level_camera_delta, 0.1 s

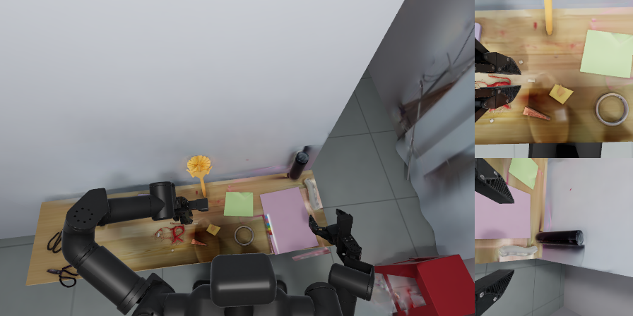R 340 1134 307, -19 57 80, 98 1 22, 108. L -230 1242 305, 11 99 1, 9 0 -100, 21. Camera 1353, -1 90 44, 100 1 0

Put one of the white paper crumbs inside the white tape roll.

L514504509499506513499
